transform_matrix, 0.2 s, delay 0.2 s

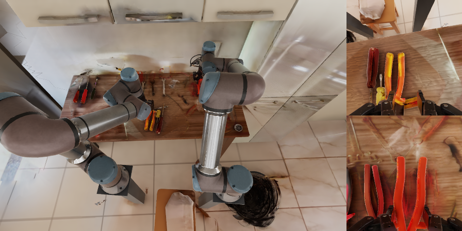R 684 -169 60, 0 1 -100, -3 100 1, 53. L 394 196 119, 1 -8 -100, 7 99 -8, 42. Camera -188 -22 1047, 51 3 -86, 6 -100 0
right matrix: -1.000 -0.027 -0.003 0.684 -0.027 1.000 0.010 -0.169 0.002 0.010 -1.000 0.060; gripper: 0.053
left matrix: -0.998 0.065 0.013 0.394 0.064 0.995 -0.078 0.196 -0.018 -0.077 -0.997 0.119; gripper: 0.042

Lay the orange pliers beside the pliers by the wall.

right matrix: -0.995 -0.101 -0.001 0.689 -0.101 0.995 0.005 -0.176 0.001 0.006 -1.000 0.018; gripper: 0.018
left matrix: -0.993 0.118 0.014 0.352 0.118 0.993 0.002 0.095 -0.013 0.004 -1.000 0.090
